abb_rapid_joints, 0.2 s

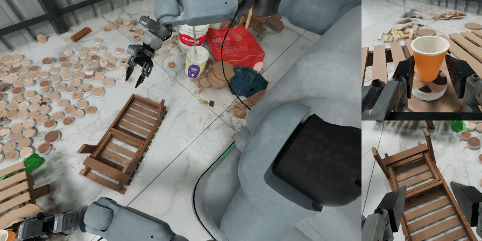R joints 10 73 -59 67 46 -21 -49, 507 166 361, -10 71 -69, 99 10 -4, 55. L joints 82 -60 -49 -72 -43 -15 -29, 345 770 242, 53 83 -19, 84 -54 0, 37. Camera 84 395 933, 25 -40 -88, -69 -71 13
T_ROB_R: MoveAbsJ [10.2,72.6,-59.3,67.2,46.0,-20.7,-49.3], vmax, fine, tool0;
T_ROB_R: g_MoveTo 54.9;
T_ROB_L: MoveAbsJ [81.5,-60.3,-48.6,-72.1,-42.7,-15.1,-28.5], vmax, fine, tool0;
T_ROB_L: g_MoveTo 37.2;

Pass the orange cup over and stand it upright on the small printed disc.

T_ROB_L: MoveAbsJ [81.3,-60.5,-48.4,-71.7,-42.4,-15.4,-28.4], vmax, fine, tool0;
T_ROB_L: g_MoveTo 55.2;
